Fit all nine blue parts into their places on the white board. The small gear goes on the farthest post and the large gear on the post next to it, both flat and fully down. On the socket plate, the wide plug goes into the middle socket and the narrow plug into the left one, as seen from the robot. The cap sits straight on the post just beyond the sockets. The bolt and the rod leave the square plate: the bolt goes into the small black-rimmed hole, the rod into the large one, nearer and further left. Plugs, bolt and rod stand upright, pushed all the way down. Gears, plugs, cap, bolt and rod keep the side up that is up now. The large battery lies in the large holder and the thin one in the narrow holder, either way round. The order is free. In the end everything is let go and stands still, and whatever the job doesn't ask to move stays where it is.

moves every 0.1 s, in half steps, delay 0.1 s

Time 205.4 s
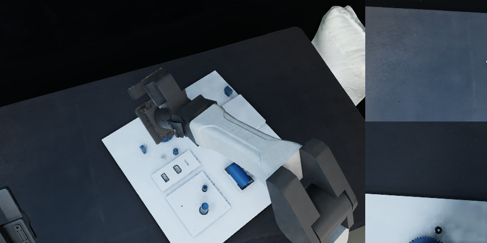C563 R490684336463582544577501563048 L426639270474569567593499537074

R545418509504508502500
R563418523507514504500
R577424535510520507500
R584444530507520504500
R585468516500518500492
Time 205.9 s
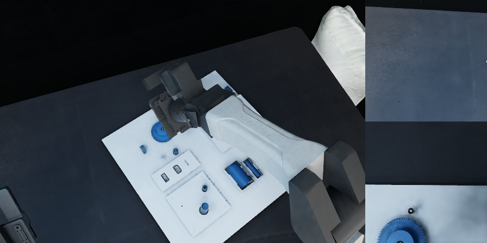C563 R502676339467582547583501556048 L426639270474569567593499537074

R574482506498514499492
R562482504498512499500
R551474503502510501500
R539470503504508502500
R527470501504506502500
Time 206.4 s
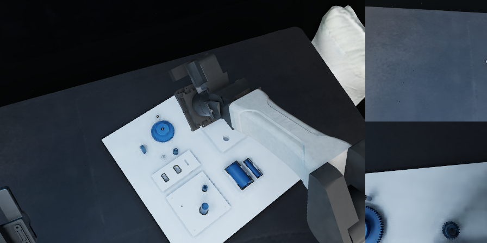C563 R513678341473584546587501549040 L426639270474569567593499537074

R524470502504504502500
R524472502
R526472503504504502500
R529472502504506502500
R528474499504506502500
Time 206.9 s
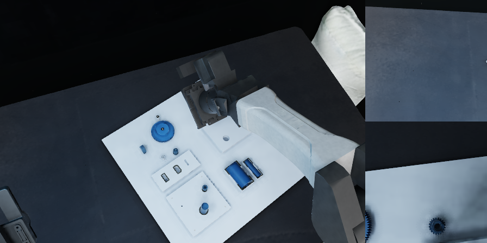C563 R517677342475585547589501546040 L426639270474569567593499537074

R525474500504504502500
R519474499
R513472498
R509474496
R509474496
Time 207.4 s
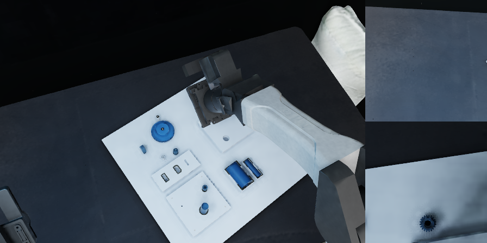C563 R519678342476585547589501545040 L426639270474569567593499537074

R509474496
R509474496
R505476498
R503486499
hold
R501504498
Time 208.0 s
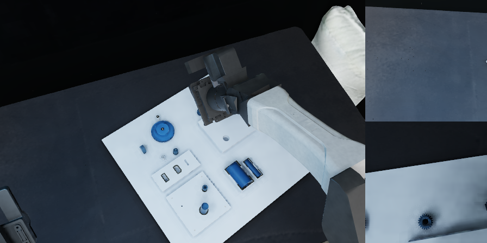C563 R520673342475583549590501545040 L426639270474569567593499537074

R501506498
R500504500
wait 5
R492516511
R482526524
R478540536
R474546545
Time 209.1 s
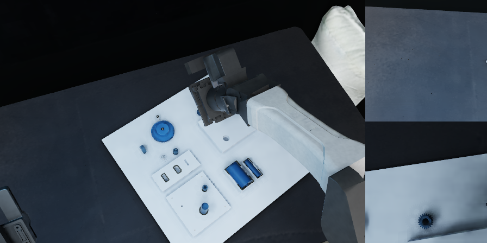C563 R520677343475584548589501545040 L426639270474569567593499537074

R475530541
R475518541
R475510541508500502500
R476510537508500502500
R481514531
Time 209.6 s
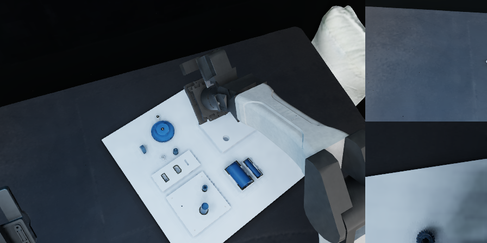C563 R517682347475584548589501545040 L426639270474569567593499537074

R482514529
R479510530
R479510530
R479514530
R481514526
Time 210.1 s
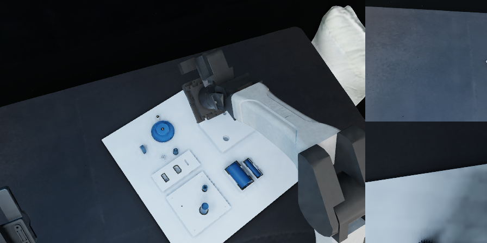C563 R516685349475584548589501545040 L426639270474569567593499537074

R482508524
R484502521
R484500521
R486500522
R484500521
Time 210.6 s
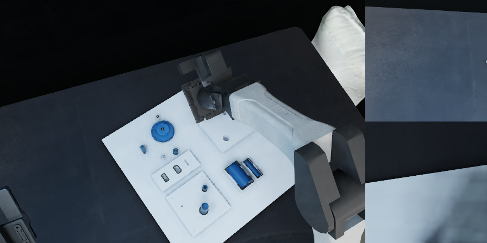C563 R516686351475584548589501545040 L426639270474569567593499537074

R490502515
R495502509
R496502503
hold
hold
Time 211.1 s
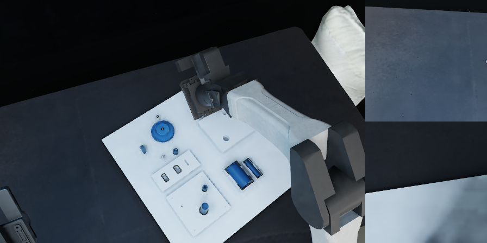C563 R515686352475584549589501545040 L426639270474569567593499537074

hold
R498500499500500500460
R498500499500500500461
R500500500500500500476
R500500500500500500484
R500500500500500500484
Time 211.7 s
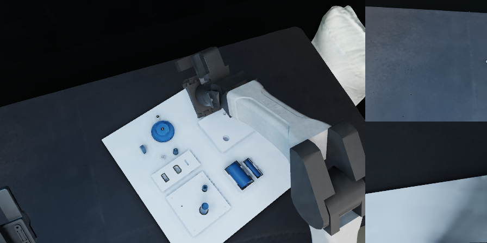C563 R515686352475583549589501545018 L426639270474569567593499537074

R500500500500500500484
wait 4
R500496500
R500492500
R499484502
R500480500
R500476500
R501474498
R501470498
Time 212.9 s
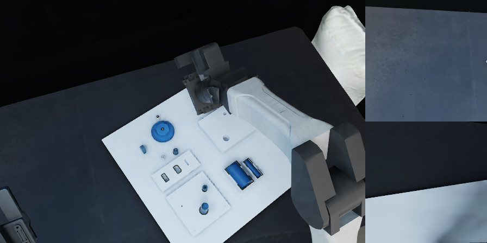C563 R514682353475583549589501545018 L426639270474569567593499537074

R501468498
R501468498
R500466500
R488464489
R476462478
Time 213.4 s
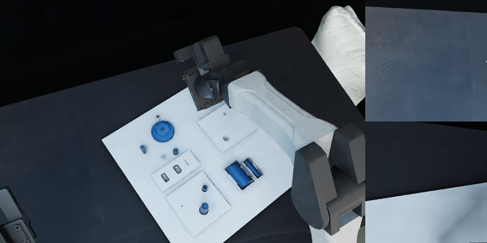C563 R514678354475584549589500545018 L426639270474569567593499537074

R461468463508494507490
R450470457517488514490
R450472441522484519490
R457476429520482518490
R473480440514486512490
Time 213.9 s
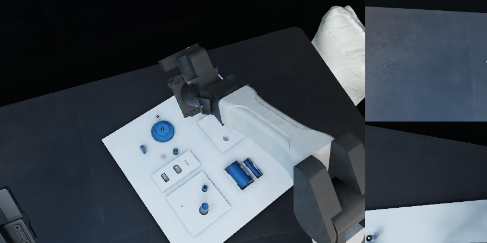C563 R502676348465574557585500552018 L426639270474569567593499537074

R478484445510488510490
R481486451510488510490
R481488451510488510490
R486486454510488507490
R489486462506490506490
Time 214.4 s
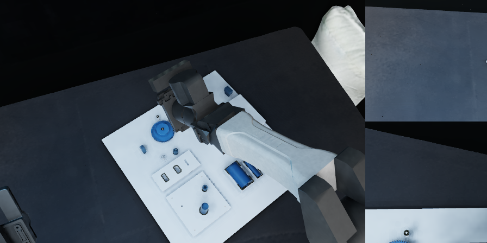C563 R495676341456566561581501558018 L426639270474569567593499537074

R492488468504492505490
R492488473504492505490
R500488475503494504490
R503492481500496500490
R505492487
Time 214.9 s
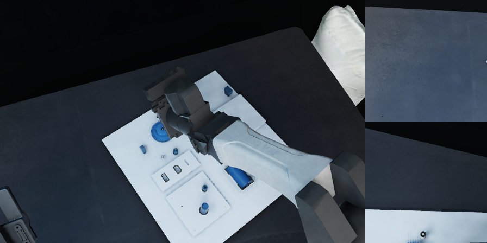C563 R492676340453564561579501561018 L426639270474569567593499537074

R502496492496498498490
R500498496
R499494497
R496494500
R500500496
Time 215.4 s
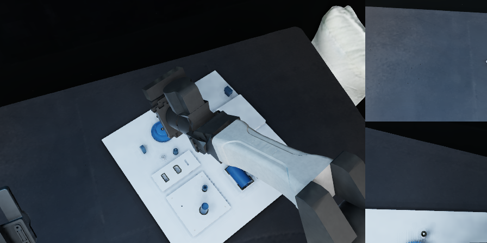C563 R492676340453564561579501561018 L426639270474569567593499537074

R500502496
R501502494
R501502494
R500500496
hold
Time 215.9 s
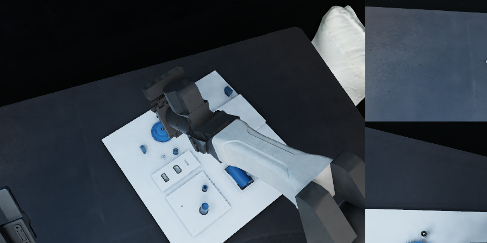C563 R492676339453565560579501561018 L426639270474569567593499537074

hold
hold
hold
R490500510498498499490
R481502519
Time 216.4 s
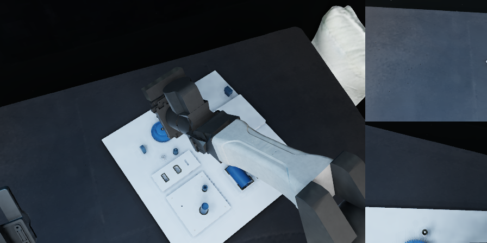C563 R492676339453566559579501561018 L426639270474569567593499537074

R481504519
R485510515496500498490
R487514511
R485512515
R487510511
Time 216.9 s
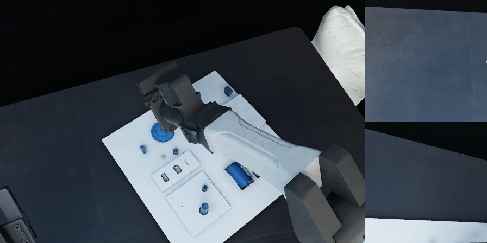C563 R488677343453566558579501562018 L426639270474569567593499537074

R491512509496500498490
R491516509
R491518509
R493516505
R496512503
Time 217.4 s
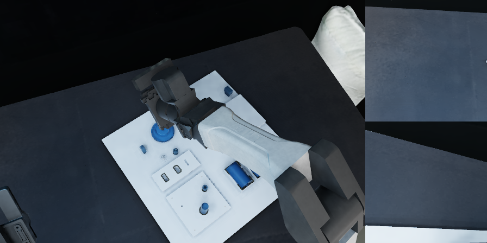C563 R487679345454568558579501562018 L426639270474569567593499537074

R497506501
R497504501
R497504501
R497504501
R498506499
R500506500
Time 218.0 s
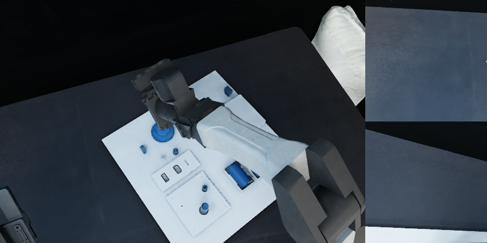C563 R486679345454568557579501562018 L426639270474569567593499537074

R500504500
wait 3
R503502504
R503506506
R503510506
R503510506
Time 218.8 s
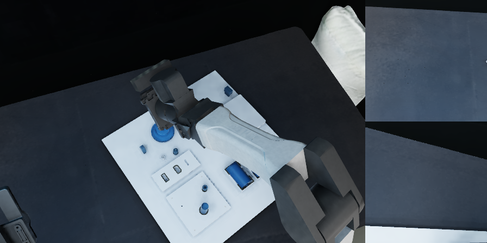C563 R486680346454568557578501562018 L426639270474569567593499537074

R503510506
R503510506
R504508505
R504506505
R507506504
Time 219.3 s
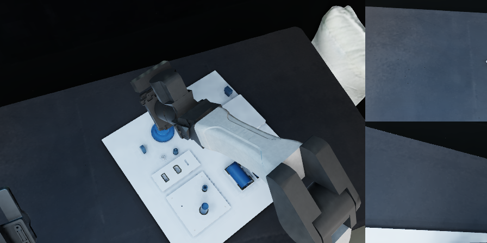C563 R486681346454568557578501562018 L426639270474569567593499537074

R507506504
R506506501
R506504501
R504504500
R504504500
R503504499
R503504499
R503504499
R503504499
R503504499
R503504499
R503504499
R503504499
R503506499
R502506501
R502506501499500497490
R501506503
R498504504497500496490
R498504504
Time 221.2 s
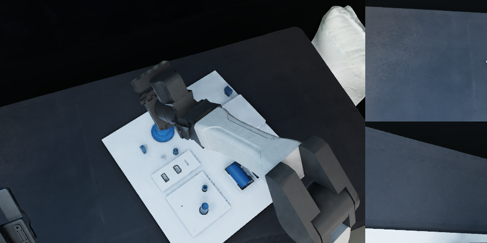C563 R486682347454568557578501562018 L426639270474569567593499537074

R496504503
R496500503
R498498504494500494490
R498496504490500493490
R498496504489500492490
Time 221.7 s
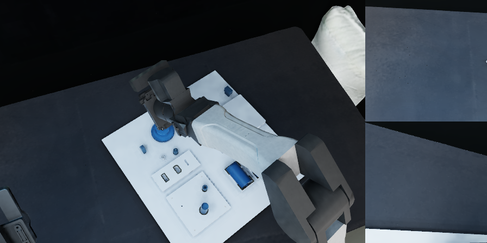C563 R485683347456571555578501562018 L426639270474569567593499537074

R496496503489502492490
R498496504489502492490
R498496504489500492490
R498496504489500492490
R498496504490500490490
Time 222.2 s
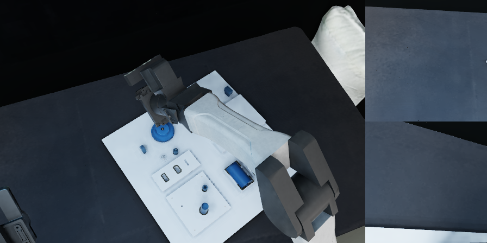C563 R485683347461579548578501562018 L426639270474569567593499537074

R499494502491502491490
R498494504491502491490
R499494502494502494490
R499494502
R499492502
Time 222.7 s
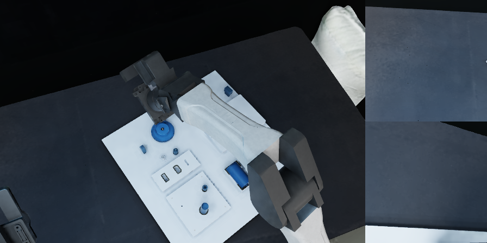C563 R485684347465583542578501562018 L426639270474569567593499537074

R499492502
R499492502
R499492502
R499492502
R497492501
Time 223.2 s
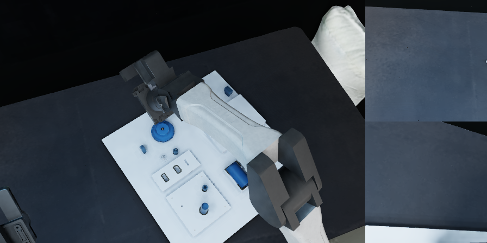C563 R485683347465584542578501562018 L426639270474569567593499537074

R497494501
R497496501
R497496501
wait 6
R499500502
hold
R497502501
R497504501
R497506501
R498508499
R498510499
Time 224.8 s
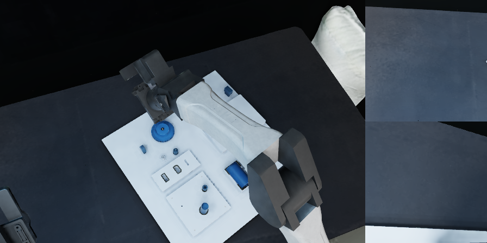C563 R485683347465584543579501562018 L426639270474569567593499537074

R499512497
R499514497
R499516497
R499518497
R499520497
R499518497
R499520497
R499518497
R499520497
R499518497
R499512497
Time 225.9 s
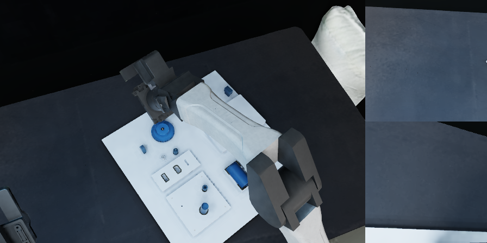C563 R485684347465584543579501561018 L426639270474569567593499537074

R499508497
R499506497
R499506497
R499504497
hold
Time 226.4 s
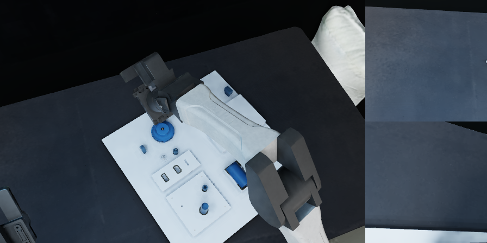C563 R485685347466584543579501561018 L426639270474569567593499537074

hold
hold
R499500497500498500515
R499500497500498500515
R499500497500498500513
R504500493
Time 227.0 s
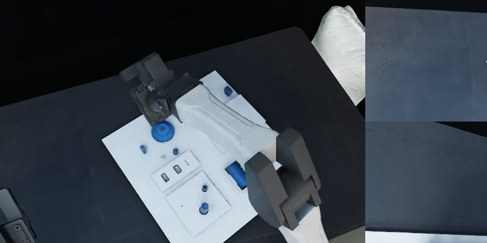C563 R484685348465583544579501562030 L426639270474569567593499537074

R506500494
R507500495
R506500497
R504498497
R503496499
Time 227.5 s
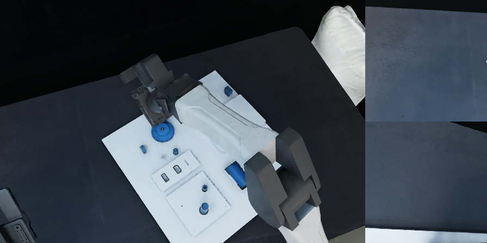C563 R485686347466584543579501562029 L426639270474569567593499537074

R502496501
R502496501
R501494503
R501494503
R501494503
R501494503
R499494502
R499494502
R499494502
R499494502
R499494502
R501476498
R505460496
R508432489
